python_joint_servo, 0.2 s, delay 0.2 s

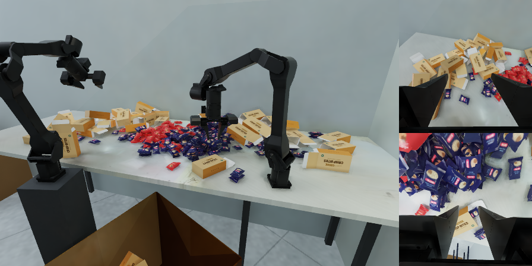R joints 52 94 71 -68 0 44, 173 -179 98, -2 -2 -100, 14 -99 1, 37. L joints 0 70 73 -45 0 -1, 350 399 271, 74 -1 -67, 0 -100 2, 86. Camera -599 -159 405, 94 4 -35, 5 -100 0
right.servo_j([0.901, 1.642, 1.241, -1.193, -0.004, 0.764])
right.gripper.move(0.037)
left.servo_j([0.001, 1.228, 1.274, -0.781, 0.007, -0.012])
left.gripper.move(0.086)

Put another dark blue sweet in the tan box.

right.servo_j([0.881, 1.802, 1.519, -1.309, 0.004, 0.033])
